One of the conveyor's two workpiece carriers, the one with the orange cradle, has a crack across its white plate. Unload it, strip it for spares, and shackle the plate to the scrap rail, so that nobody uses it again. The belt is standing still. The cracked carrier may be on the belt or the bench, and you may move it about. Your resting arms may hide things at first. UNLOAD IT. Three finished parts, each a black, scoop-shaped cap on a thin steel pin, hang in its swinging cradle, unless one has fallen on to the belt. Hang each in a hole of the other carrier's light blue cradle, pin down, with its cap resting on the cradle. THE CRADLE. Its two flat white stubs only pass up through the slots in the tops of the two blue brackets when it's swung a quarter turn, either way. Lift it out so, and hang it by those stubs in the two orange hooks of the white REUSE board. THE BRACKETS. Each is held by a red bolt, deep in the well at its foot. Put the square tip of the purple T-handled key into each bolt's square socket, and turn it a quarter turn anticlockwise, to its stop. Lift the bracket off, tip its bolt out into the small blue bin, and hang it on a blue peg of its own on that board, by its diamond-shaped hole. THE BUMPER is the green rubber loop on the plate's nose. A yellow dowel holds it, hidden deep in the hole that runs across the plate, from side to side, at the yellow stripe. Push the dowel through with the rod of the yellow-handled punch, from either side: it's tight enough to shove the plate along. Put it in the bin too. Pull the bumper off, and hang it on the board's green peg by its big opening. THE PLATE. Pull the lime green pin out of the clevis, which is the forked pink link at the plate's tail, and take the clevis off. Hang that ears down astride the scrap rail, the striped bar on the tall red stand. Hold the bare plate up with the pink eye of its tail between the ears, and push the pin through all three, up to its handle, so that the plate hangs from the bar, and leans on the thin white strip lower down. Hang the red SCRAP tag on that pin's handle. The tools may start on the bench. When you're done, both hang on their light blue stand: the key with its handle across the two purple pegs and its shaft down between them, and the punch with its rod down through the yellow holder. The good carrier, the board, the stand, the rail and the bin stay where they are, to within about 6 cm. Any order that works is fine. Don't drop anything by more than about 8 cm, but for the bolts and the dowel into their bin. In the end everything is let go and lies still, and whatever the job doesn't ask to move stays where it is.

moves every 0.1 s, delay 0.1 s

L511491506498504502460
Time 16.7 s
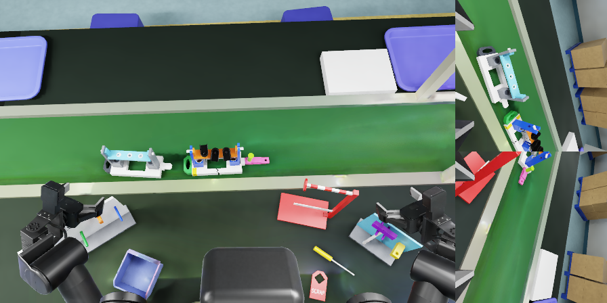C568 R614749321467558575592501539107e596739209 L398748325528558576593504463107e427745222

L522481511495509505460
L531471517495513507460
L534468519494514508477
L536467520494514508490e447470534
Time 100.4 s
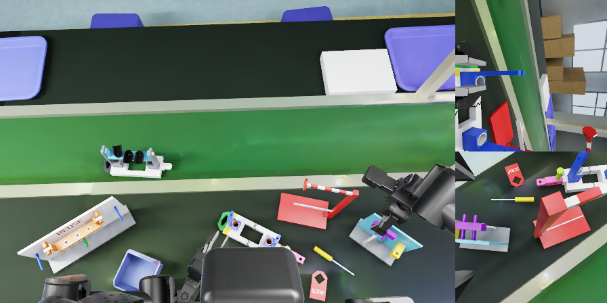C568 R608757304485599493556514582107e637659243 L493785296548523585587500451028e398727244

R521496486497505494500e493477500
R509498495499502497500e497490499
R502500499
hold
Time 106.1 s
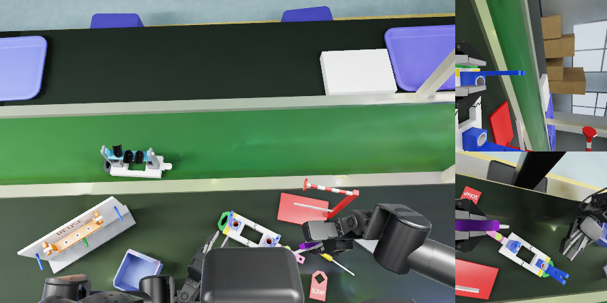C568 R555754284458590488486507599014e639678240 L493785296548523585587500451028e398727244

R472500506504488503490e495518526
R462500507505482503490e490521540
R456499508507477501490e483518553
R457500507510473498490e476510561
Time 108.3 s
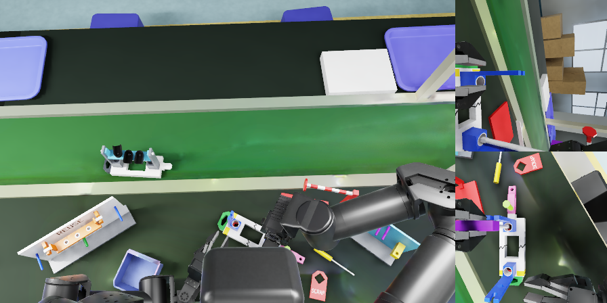C568 R531761293500600500411500546014e608672292 L493785296548523585587500451028e398727244

R500506500
R499506500
R499506499
R500505499
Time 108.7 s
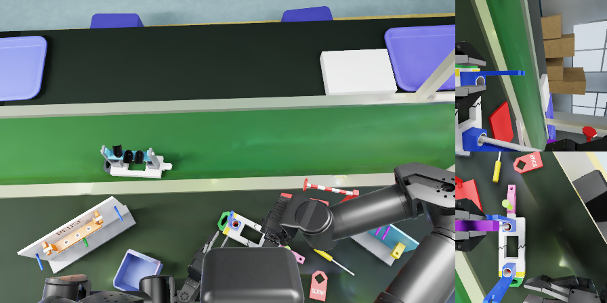C568 R531763294500600500411500546014e608673292 L493785296548523585587500451028e398727244

R500503499
hold
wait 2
R499503500
R499504500
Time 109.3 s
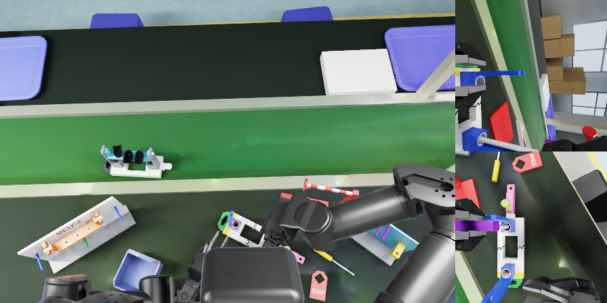C568 R531764293500600500411500545014e608673292 L493785296548523585587500451028e398727244

R500505500
R500505500
R500505500
R500505500
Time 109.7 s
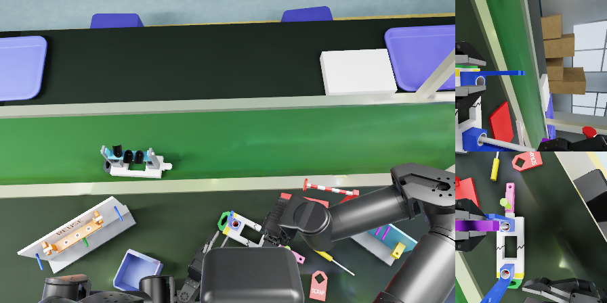C568 R531766293500600500411500545014e607674293 L493785296548523585587500451028e398727244

R500505500
R500505499
R500503500
hold
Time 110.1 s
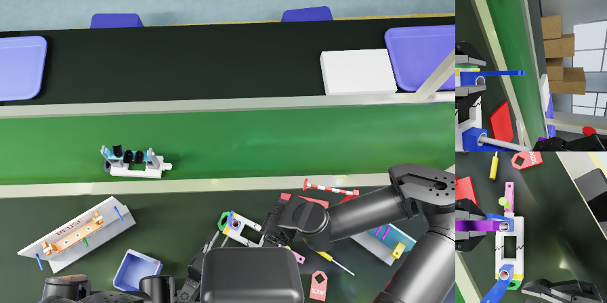C568 R531768294500600500411500546014e607675293 L493785296548523585587500451028e398727244

hold
hold
hold
R500500499500492500490
R500499499500486500490
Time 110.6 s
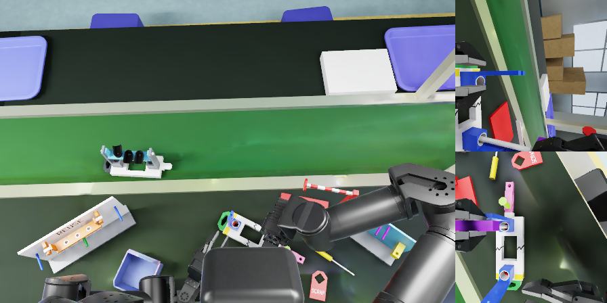C568 R531768293500600500409500541014e607674293 L493785296548523585587500451028e398727244

R502499501500484500490
R502499502500482500490
R502499502501482499490
R502499502501483499490
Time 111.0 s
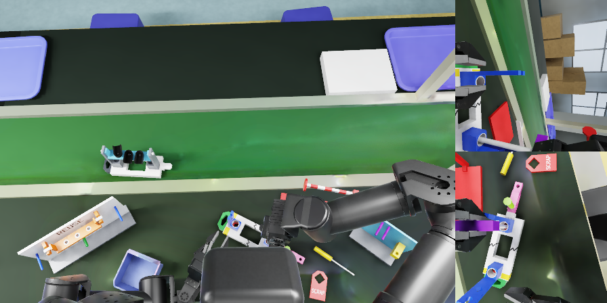C568 R531768293500600499402500519014e606671293 L493785296548523585587500451028e398727244

R501499502500482500490
R501499502500482500490
R501499502501483500490
R501499501501482500490
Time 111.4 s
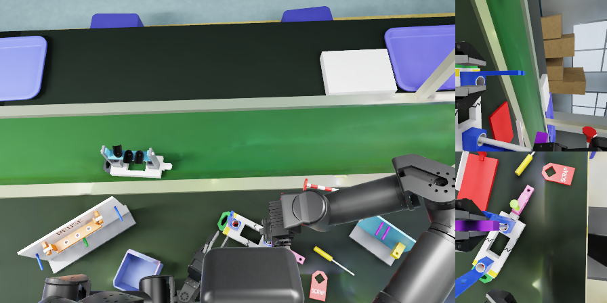C568 R531768293500600500400500492014e604667294 L493785296548523585587500451028e398727244

R501499502500482500490
R501499502500482500490
R501500502501482500490
R501500502501482499490
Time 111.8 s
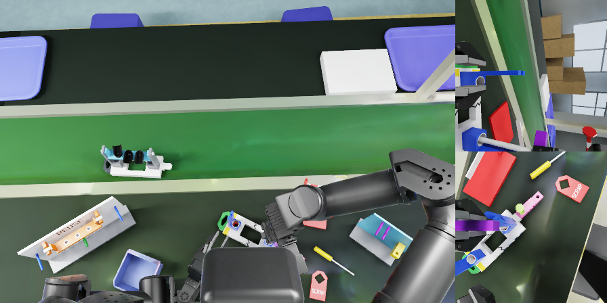C568 R532768293500600500406500465014e601664296 L493785296548523585587500451028e398727244

R500499502500483499490
R500499502500482500490
R500499502500482500490
R500498502501482500490
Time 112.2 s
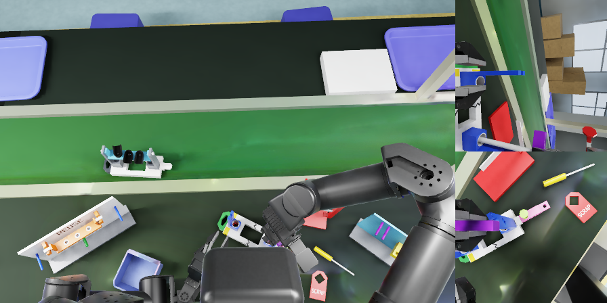C568 R532768293500600499419500441014e596662298 L493785296548523585587500451028e398727244

R500498501501482500490
R500499501500482500490
R499499502500482500490
R499498502500482500490
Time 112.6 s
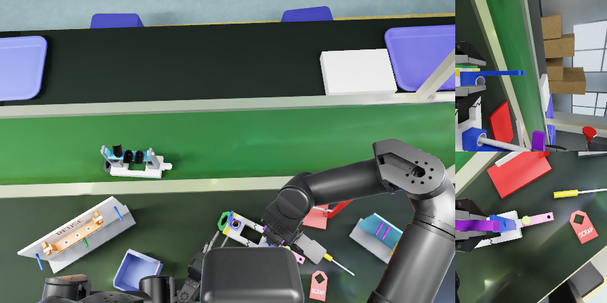C568 R532768293500600500440500420014e592659300 L493785296548523585587500451028e398727244

R499498501500482500490
R499498501501482500490
R499499501501483500490
R499499501500484500490
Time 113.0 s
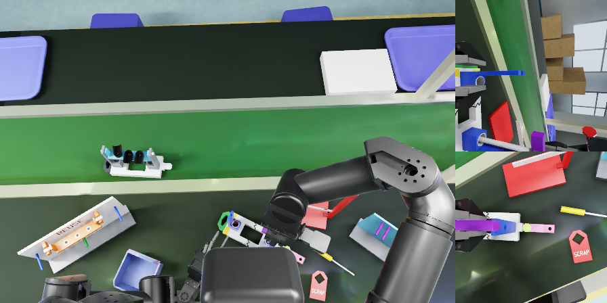C568 R533768294500600500464500407014e588658301 L493785296548523585587500451028e398727244

R499498501500491500490
R499498500
R499499500500503500490
R499499500500507500490
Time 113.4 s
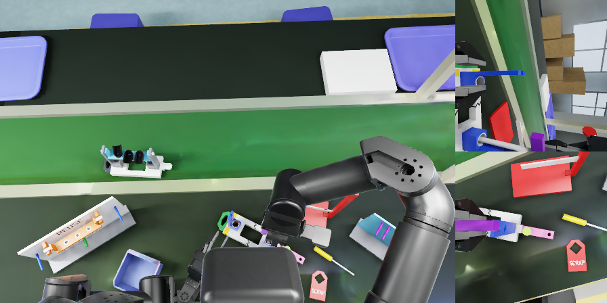C568 R533768294500600500470500405014e587658301 L493785296548523585587500451028e398727244

R499499500500510501490
R500499500500510501490
R500499501500506500490
hold
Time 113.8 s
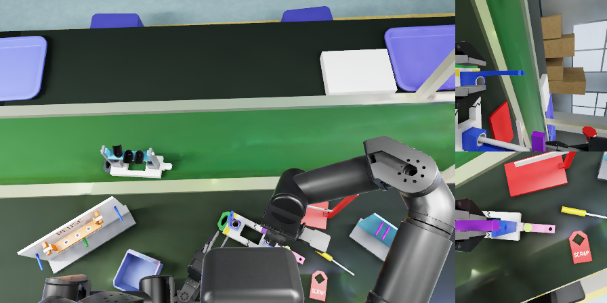C568 R532768293500600500459500409014e588658301 L493785296548523585587500451028e398727244

hold
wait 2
R500495500
R500491500
R500483501
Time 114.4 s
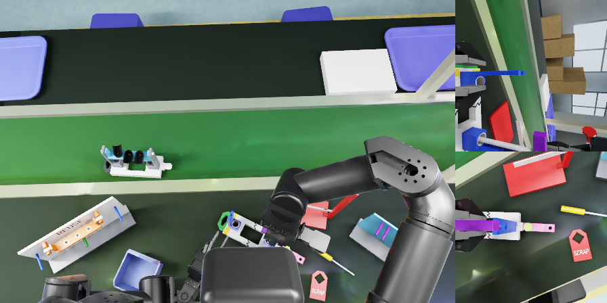C568 R532766293500600499458499409014e589656300 L493785296548523585587500451028e398727244

R500476501
R499469503
R499466502
R499479503
